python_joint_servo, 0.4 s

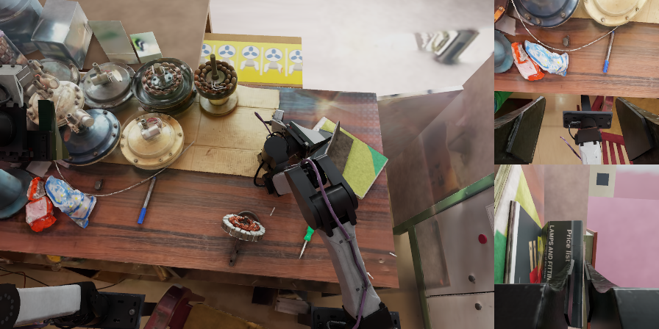R joints 28 148 79 79 80 -103, 480 -244 79, 62 -78 3, 3 6 100, 12. L joints 12 85 111 -88 6 9, 268 357 320, 48 0 -88, 3 -100 2, 87. Camera 25 -50 827, 43 3 -90, 6 -100 0
right.servo_j([0.496, 2.578, 1.370, 1.372, 1.400, -1.798])
right.gripper.move(0.012)
left.servo_j([0.209, 1.481, 1.938, -1.540, 0.098, 0.156])
left.gripper.move(0.087)

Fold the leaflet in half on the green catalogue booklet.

right.servo_j([0.496, 2.578, 1.366, 1.370, 1.389, -1.793])
right.gripper.move(0.031)
